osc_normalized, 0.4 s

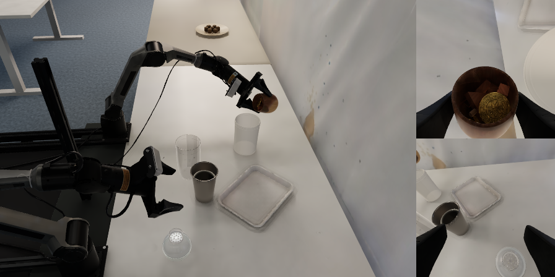R 252 -223 230, 80 26 -54, 17 -96 -21, 100. L 575 211 203, 68 -64 -35, -38 10 -92, 74. Camera 299 -783 851, 6 77 -63, 100 -7 1

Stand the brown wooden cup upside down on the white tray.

[0.177, 0.205, 0.083, 0.092, 0.133, 0.093, -1.00, -0.017, -0.020, -0.002, 0.148, -0.148, -0.077, 0.32]
